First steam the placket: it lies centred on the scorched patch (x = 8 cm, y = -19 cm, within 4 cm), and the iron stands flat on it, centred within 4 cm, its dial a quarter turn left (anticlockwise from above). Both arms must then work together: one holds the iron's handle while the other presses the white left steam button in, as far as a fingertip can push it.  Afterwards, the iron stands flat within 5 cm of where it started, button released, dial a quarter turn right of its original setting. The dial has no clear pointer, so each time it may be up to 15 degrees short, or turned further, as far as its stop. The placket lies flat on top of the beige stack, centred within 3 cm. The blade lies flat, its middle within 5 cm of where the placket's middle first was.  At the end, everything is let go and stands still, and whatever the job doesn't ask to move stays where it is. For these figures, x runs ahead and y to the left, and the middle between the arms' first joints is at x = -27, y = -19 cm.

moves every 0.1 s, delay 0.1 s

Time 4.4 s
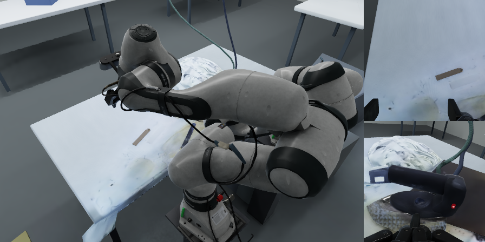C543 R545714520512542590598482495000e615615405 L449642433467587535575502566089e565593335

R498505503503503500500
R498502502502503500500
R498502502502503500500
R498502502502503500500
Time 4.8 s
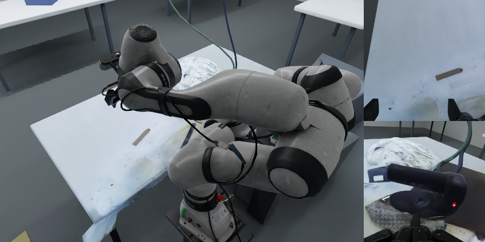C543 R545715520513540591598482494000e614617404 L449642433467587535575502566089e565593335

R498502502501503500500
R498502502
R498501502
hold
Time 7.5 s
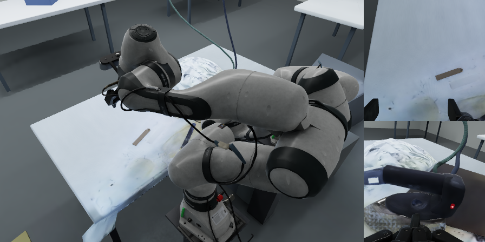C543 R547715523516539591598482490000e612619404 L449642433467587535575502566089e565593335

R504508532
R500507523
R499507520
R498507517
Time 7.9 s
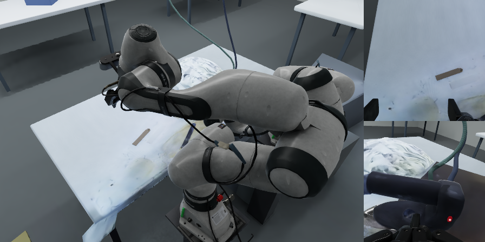C543 R549716530518540590598482489000e608620405 L449642433467587535575502566089e565593335

R498507516501497500500
R498507516501497500500
R497507514501497500500
R497507514
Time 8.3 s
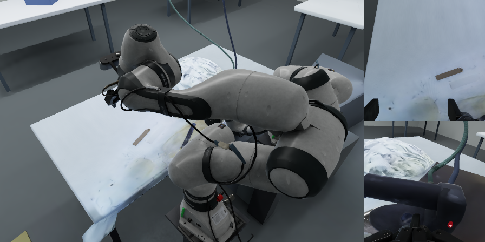C543 R550717533517540590598482489000e606621405 L449642433467587535575502566089e565593335

R497508514
R498509515
R497508514
R497507511
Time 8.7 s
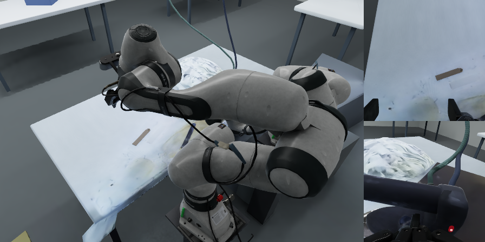C543 R551717535517540590598482490000e604622405 L449642433467587535575502566089e565593335

R496506509
R495505507
R495505506
R495505506
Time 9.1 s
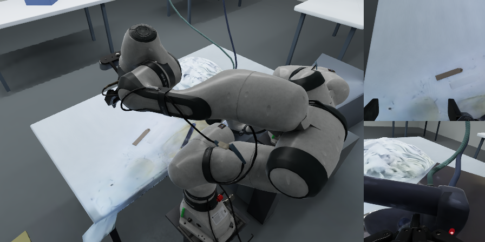C543 R551718536517540590598483490000e603622405 L449642433467587535575502566089e565593335

R497505506
R498503505
R498502503
R498500501
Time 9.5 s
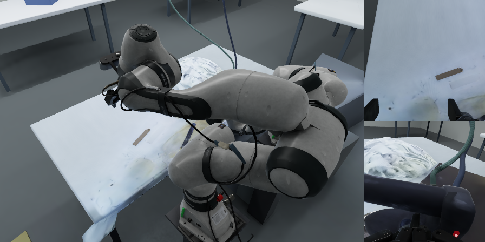C543 R550719537515540591598482491000e602624405 L449642433467587535575502566089e565593335

R498500499
R498500498
R498500498
R499500498
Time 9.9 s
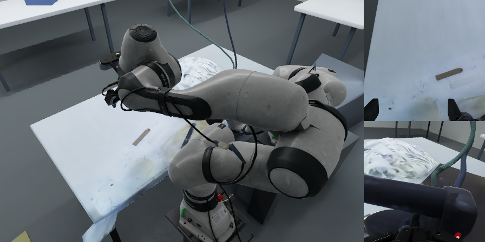C543 R550719538515539591598482492000e602625405 L449642433467587535575502566089e565593335

hold
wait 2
R501503498
R500507497
R500512495498501500500
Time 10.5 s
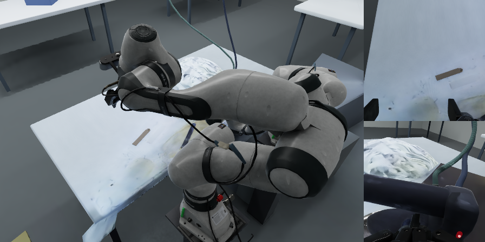C543 R550719537514539591598482492000e602625405 L449642433467587535575502566089e565593335

R501516495497501501500
R510518498497502501500
R519520501496502501500
R515520505496502501500
R512519509496502501500
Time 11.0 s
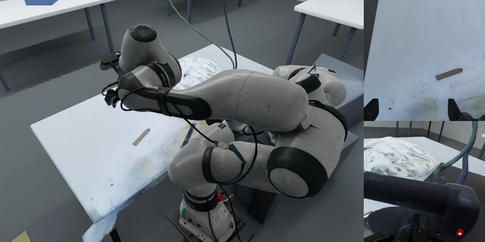C543 R550720537514540591598482492000e602625405 L449642433467587535575502566089e565593335

R505518511496502501500
R497515512496502500500
R490517510496501500500e475506510
R483516509496501500500
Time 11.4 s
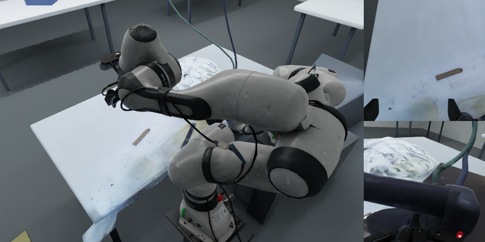C543 R550720538515540591598483492000e601625405 L449642433467587535575502566089e565593335

R481516502496501500500
R500500500500500500500
hold
R505500503
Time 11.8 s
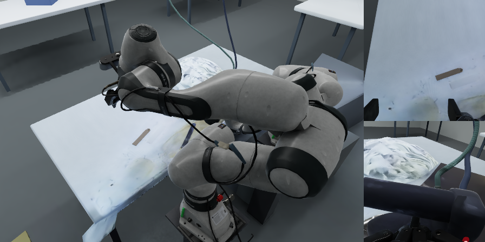C543 R549720540516540590598483490000e599625406 L449642433467587535575502566089e565593335

R505500502
R506505499499499500500
R505512496497499499500
R510515499497499499500
R514518503497499499500
R506518503497499499500
R499516504497499499500
R493515500496499499500
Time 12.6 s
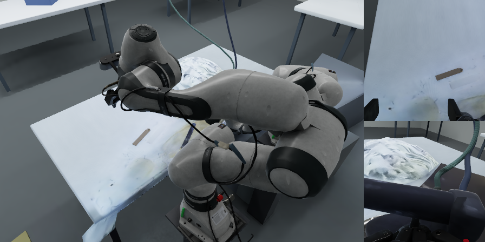C543 R549720540515540591598483491000e599626406 L449642433467587535575502566089e565593335

R487514497496499499500
R486515491496499499500
R486514486496499500500
R491513482497499500500
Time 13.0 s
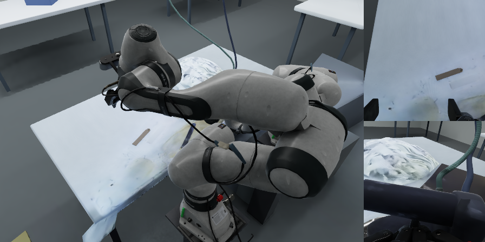C543 R548720541516540590598483491000e598626406 L449642433467587535575502566089e565593335

R496512478497499500500
R504511477497499500500
R512512475496499500500
R520512478496499500500
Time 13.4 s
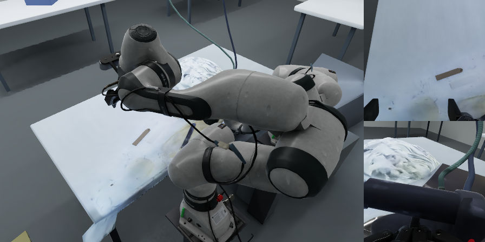C543 R547720540515540591598482491000e598626406 L449642433467587535575502566089e565593335

R527512483496500500500
R530514490496501501500
R529516496496502501500
R524515501495502501500e498495502
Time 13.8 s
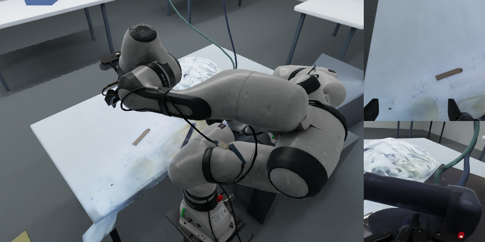C543 R549720538514539591598482493000e602626405 L449642433467587535575502566089e565593335

R522515506495502501500
R514514508496502501500
R504515509496502500500
R496516508496502499500
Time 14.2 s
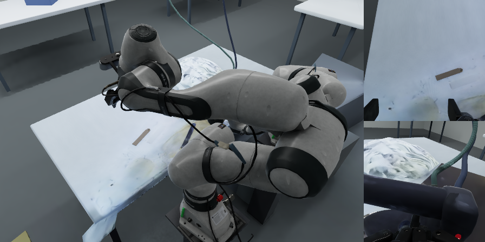C543 R551720539513540591598483493000e602626405 L449642433467587535575502566089e565593335

R489515507496502499500
R484516503496501499500e477504509
R479517500496501499500
R481515493496501499500
